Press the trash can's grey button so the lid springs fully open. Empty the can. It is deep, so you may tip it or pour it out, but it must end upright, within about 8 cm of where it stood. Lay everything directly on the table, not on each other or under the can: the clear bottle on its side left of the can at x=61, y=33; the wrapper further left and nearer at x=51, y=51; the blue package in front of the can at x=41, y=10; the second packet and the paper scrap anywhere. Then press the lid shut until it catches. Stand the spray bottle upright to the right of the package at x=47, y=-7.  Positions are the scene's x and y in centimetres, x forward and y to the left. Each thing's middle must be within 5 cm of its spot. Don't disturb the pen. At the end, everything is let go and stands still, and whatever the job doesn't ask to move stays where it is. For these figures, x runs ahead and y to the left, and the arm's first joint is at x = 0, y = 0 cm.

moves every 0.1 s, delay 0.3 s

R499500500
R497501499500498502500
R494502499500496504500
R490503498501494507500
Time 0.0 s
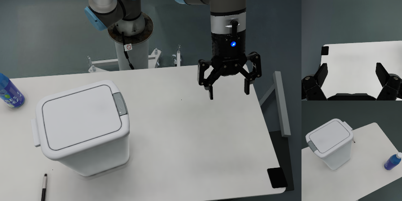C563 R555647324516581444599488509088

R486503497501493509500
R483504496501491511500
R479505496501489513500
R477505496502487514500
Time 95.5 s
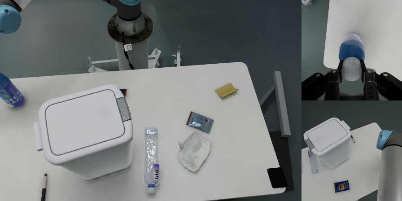C563 R361693374500600501469499595033

R500497499
R500497499
R500497499
R500498499
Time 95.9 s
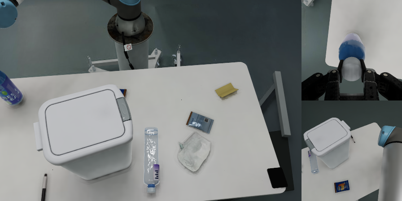C563 R361688374500600501470499595033

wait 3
R514498498
R550496495
R595495496
R626499504
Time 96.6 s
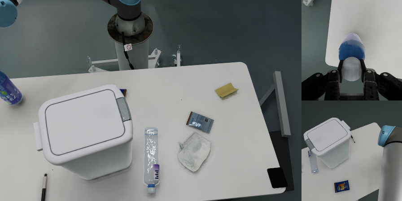C563 R362687374500600501469499595033

R630505517
R611511526
R573510523
R532506512
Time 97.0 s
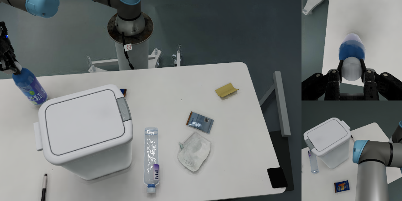C563 R395686375500600501469499595033

R508502503
hold
hold
hold
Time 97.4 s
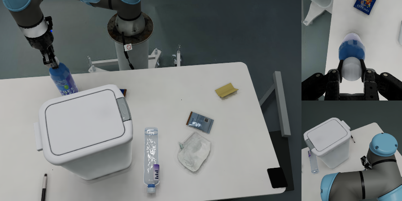C563 R419688382500600501469499595033

hold
R500507500499500500490
R500513500
R500512501
R499507500
R499504500
R499503500
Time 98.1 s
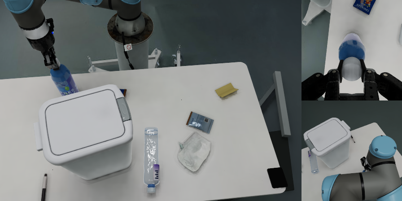C563 R419691382500600500469500595033

hold
R500501501500500500516
R500500500500500500516
R500500500500500500516
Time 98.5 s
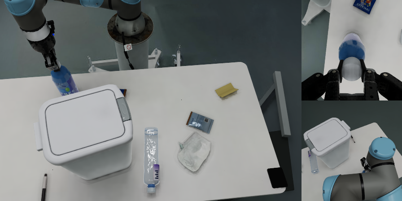C563 R419693382500600500469500595033

R500499500500500500511
hold
hold
hold
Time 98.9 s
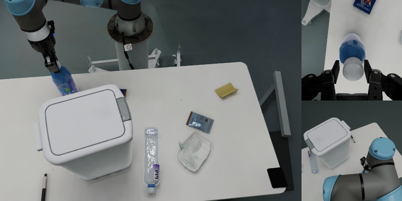C563 R419693382500600500469500595049

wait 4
R500477500
R500455500
R500437500
R500439500
R499461500
R499483500
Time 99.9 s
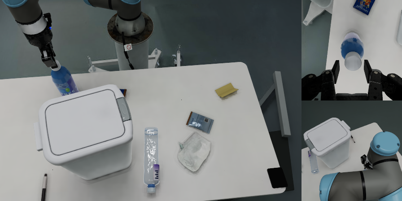C563 R419683382500600500469500595049

hold
hold
hold
hold
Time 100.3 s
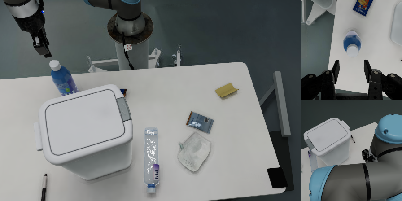C563 R419670382500600500469500595049

hold
hold
hold
hold
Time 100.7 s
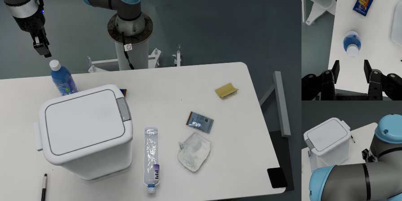C563 R419670382500600500469500595049

hold
hold
hold
hold
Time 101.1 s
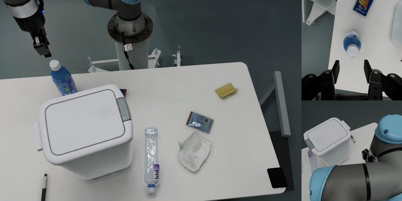C563 R419670382500600500469500595049

hold
hold
hold
hold
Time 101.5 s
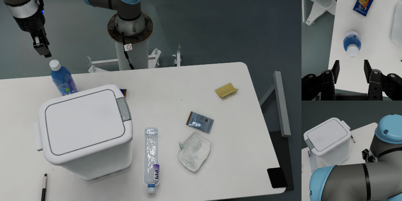C563 R419670382500600500469500595049

done
